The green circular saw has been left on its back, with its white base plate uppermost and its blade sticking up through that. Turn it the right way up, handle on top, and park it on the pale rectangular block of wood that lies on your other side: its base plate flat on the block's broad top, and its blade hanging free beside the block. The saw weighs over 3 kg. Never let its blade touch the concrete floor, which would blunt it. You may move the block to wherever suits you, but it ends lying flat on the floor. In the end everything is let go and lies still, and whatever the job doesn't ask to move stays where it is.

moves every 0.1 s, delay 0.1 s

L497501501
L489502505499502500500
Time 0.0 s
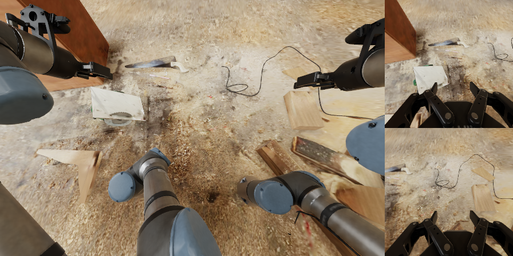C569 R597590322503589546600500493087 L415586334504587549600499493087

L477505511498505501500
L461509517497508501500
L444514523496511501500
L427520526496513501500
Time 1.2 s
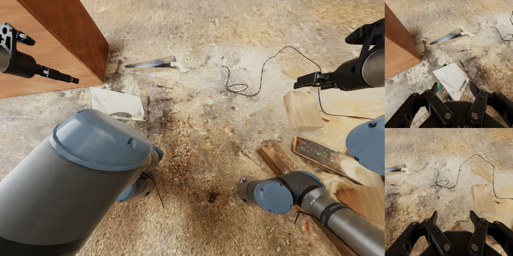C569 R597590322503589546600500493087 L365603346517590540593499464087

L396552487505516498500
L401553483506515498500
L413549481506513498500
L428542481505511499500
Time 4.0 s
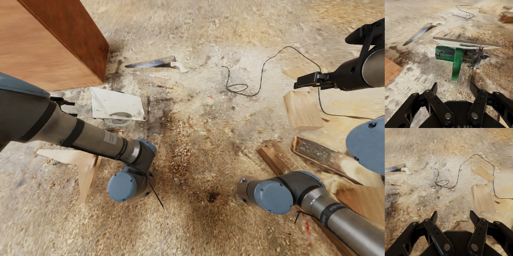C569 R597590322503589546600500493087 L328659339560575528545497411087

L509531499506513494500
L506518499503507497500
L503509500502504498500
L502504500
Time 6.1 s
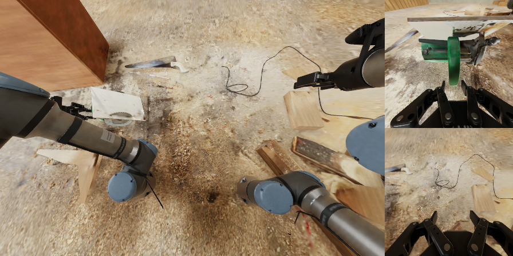C569 R597590322503589546600500493087 L336673341567571524534500406048

L507507503
L507507502
L506506502
L506506502
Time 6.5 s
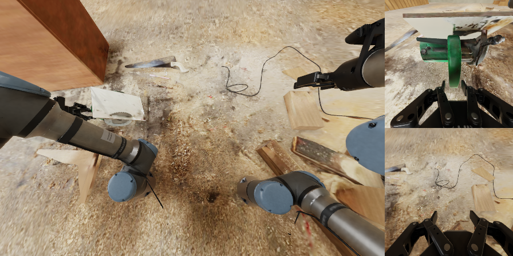C569 R597590322503589546600500493087 L338674341567571524534500406048

L505505502
L505505502
L504504501
L504504501
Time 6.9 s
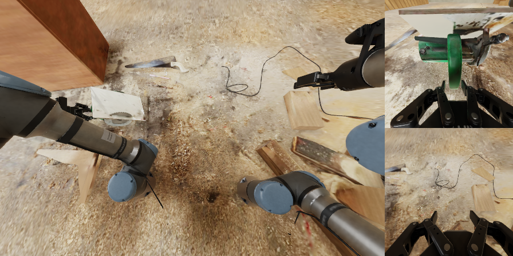C569 R597590322503589546600500493087 L339676342567571524534500406048

L504504501
L504503501
L503503501
L503503501
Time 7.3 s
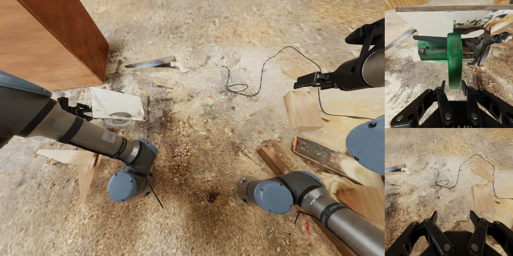C569 R597590322503589546600500493087 L340677342567571524534500406048

L503503501
L503503501
L503503501
L503503501
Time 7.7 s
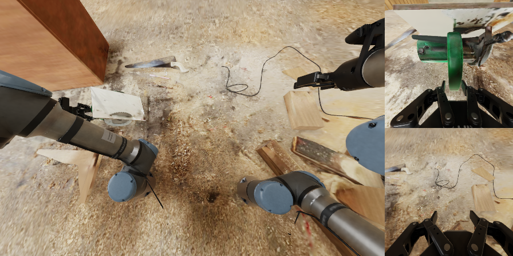C569 R597590322503589546600500493087 L341677342567571524534500406048

L503503501
L503503501
L502502501
L502502501
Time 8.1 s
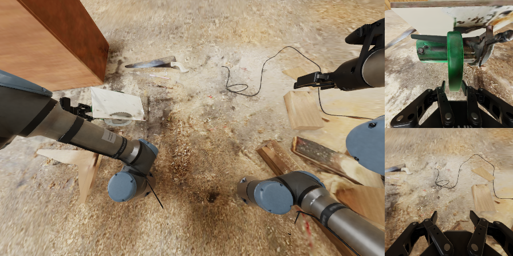C569 R597590322503589546600500493087 L341678343567571524534500406048

hold
hold
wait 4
L499500499500500500460
L499500499500500500460
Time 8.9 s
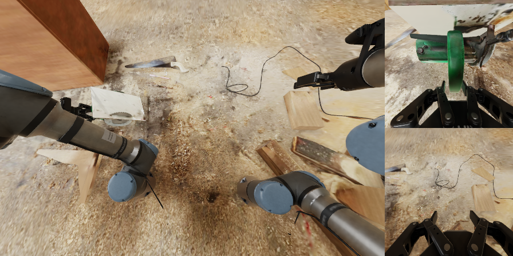C569 R597590322503589546600500493087 L342678343567571524534500406048

L499500499500500500460
L499499499
L499499500500500500465
L499499500500500500469
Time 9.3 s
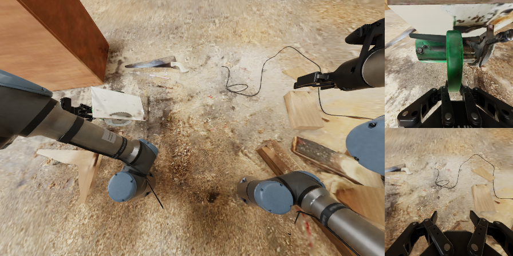C569 R597590322503589546600500493087 L342678343567570524534500406031

L499499500500500500469
L499499500500500500469
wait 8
L501499501
L501498501
L501496501
L502494501
L503492501
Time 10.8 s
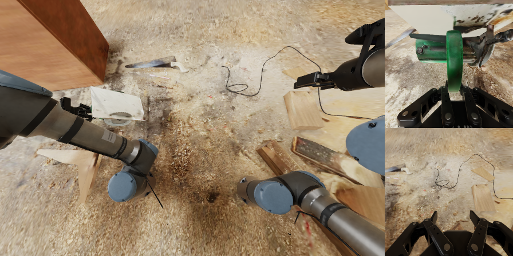C569 R597590322503589546600500493087 L341678343567571524534500406031

L503490501
L504488502
L505486502
L506483503
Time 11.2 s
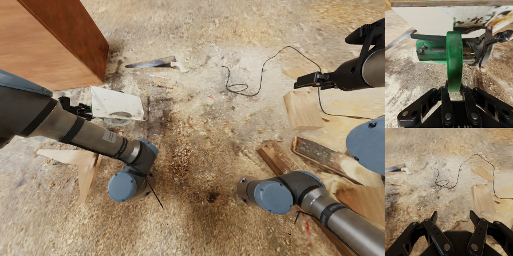C569 R597590322503589546600500493087 L342675343567571524534500406031

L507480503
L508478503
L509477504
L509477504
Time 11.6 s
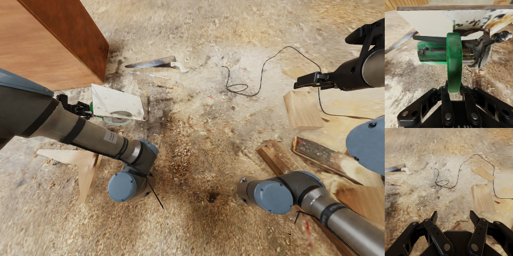C569 R597590322503589546600500493087 L343671343566571524535500406031

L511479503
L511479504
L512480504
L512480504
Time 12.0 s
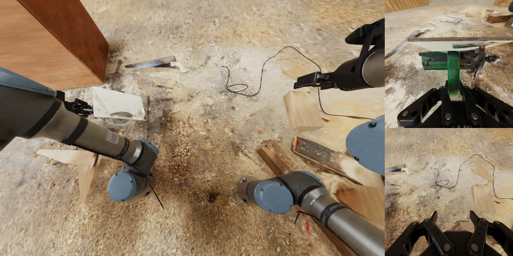C569 R597590322503589546600500493087 L345665344566571525535500406030

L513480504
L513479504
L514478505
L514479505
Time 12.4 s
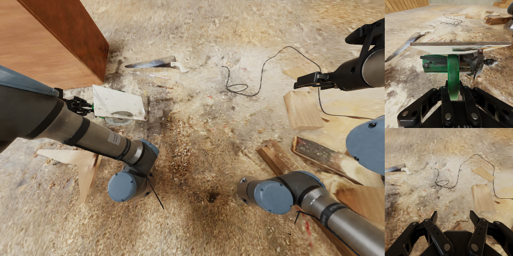C569 R597590322503589546600500493087 L347661345566571524535500406030

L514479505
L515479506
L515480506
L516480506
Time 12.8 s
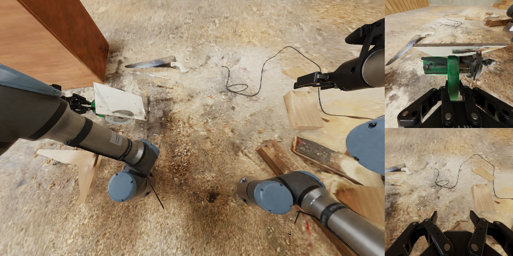C569 R597590322503589546600500493087 L350655346566571524535500406030

L516480506
L517481506
L517481506
L517481506
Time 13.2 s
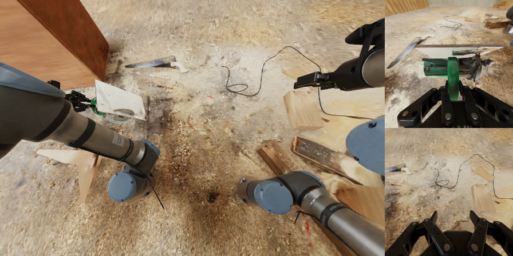C569 R597590322503589546600500493087 L353651347566571524535500406030

L518482506
L514486505
L510491504
L507495503
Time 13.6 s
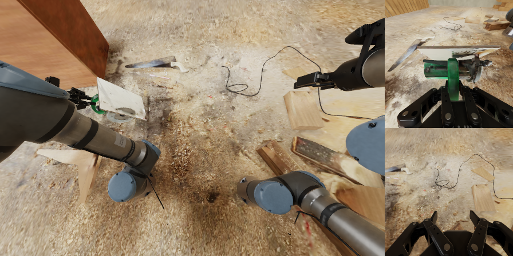C569 R597590322503589546600500493087 L357647348566571524535500406030

L505497502
L504499501
L503499501
L503500501
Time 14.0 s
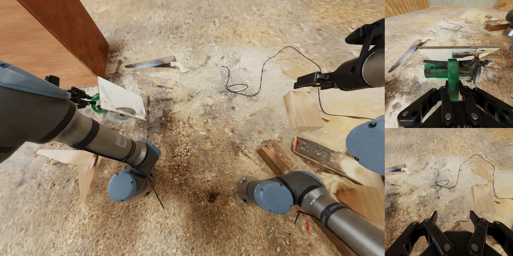C569 R597590322503589546600500493087 L358646349566571524534500406030

L503500501
L502500501
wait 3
L499502499
L498504499
L494509497
L491513496
L488517495
L486519494
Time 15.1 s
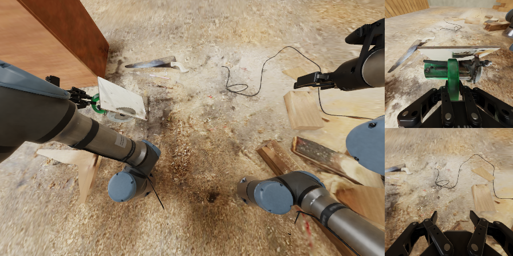C569 R597590322503589546600500493087 L357647348567571524534500406030

L486520494
L486520494
L489517495
L490516495
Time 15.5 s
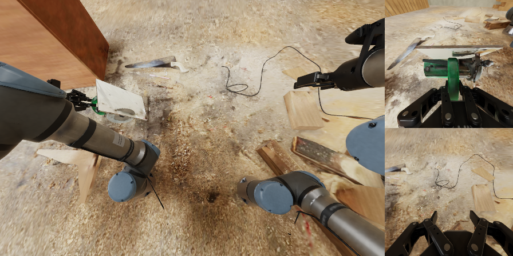C569 R597590322503589546600500493087 L354651348567571524534500406030

L491516495
L492515495
L492515496
L493514496
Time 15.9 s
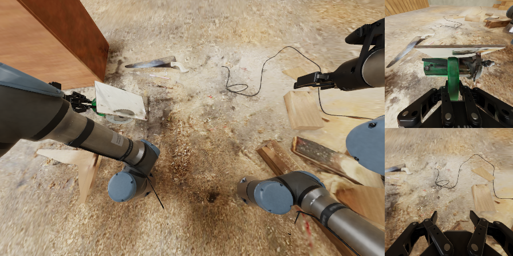C569 R597590322503589546600500493087 L351655347566571524534500406030

L493513496
L494512496
L494512496
L495511497
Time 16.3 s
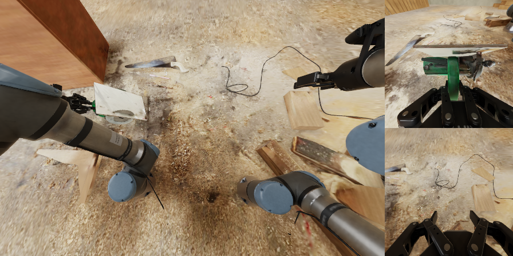C569 R597590322503589546600500493087 L350657346567571524534500406030

L495510497
L496510497
L496509497
L496508497
